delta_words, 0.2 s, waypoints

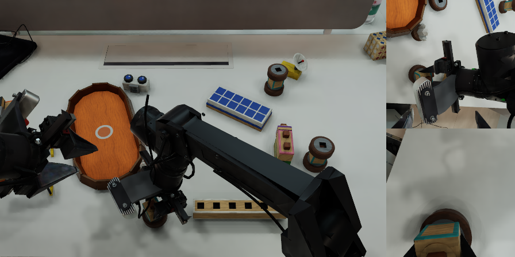R -90 654 302, -32 93 -18, -49 0 87, 31. L -183 456 293, 50 75 44, 70 -65 30, 54. Camera 698, -1 79 61, 100 2 0

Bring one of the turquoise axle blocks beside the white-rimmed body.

R left 2 down 2 away 1 tipnear 1 tipleft 1 close 8 L right 0 tipaway 0 open 1
